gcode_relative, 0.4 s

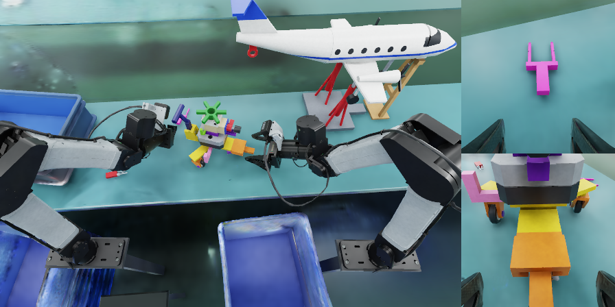R 300 -64 74, 25 91 -34, 96 -27 0, 83. L 388 219 58, 80 -19 -57, -23 -97 0, 48. Camera -85 -3 714, 49 1 -87, 1 -100 -1

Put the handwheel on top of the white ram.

T1 G91 G1 X0.0 Y0.0 Z0.0 A0.0 B0.0 C0.0 S83.7
T2 G91 G1 X0.5 Y-0.3 Z-0.5 A0.0 B0.0 C0.0 S48.2
